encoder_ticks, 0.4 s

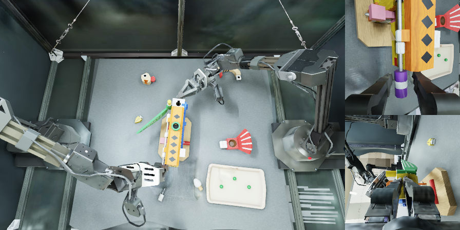R joints -46 35 10 89 81 133, 166 10 125, -64 76 -12, 11 -7 -99, 0. L joints -27 -3 31 39 39 40, -100 68 141, 14 -58 -80, -10 -82 57, 27. Camera -146 29 828, 32 1 -95, 1 -100 0
1529,2450,2159,3064,2974,3566,0,1741,2018,2400,2487,2486,2501,27

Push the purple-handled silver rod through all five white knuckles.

1514,2462,2133,3053,2984,3583,0,1715,1984,2403,2463,2514,2512,28
